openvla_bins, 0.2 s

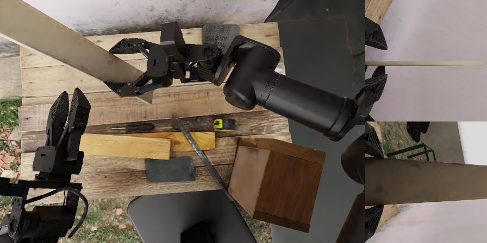R -187 -129 561, -98 -2 19, 7 -96 26, 78. L -229 -59 487, 8 -96 25, 82 -8 -56, 44. Camera 758, 0 -8 -100

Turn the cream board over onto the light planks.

128 128 128 128 128 128 100 130 113 132 128 127 128 120
